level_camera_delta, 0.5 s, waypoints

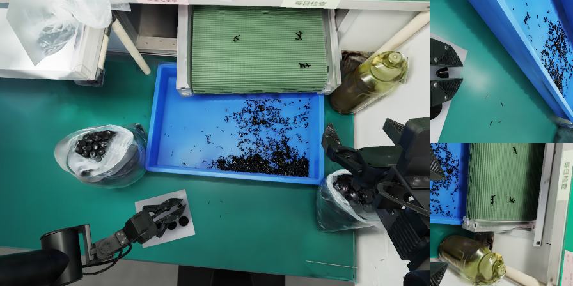R 263 492 140, 5 62 78, 100 -10 2, 103. L -167 769 -54, 64 65 41, 55 -1 -84, 15. Camera 791, -7 98 19, 100 7 0

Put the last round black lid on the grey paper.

R500500500 L503501504501500499513
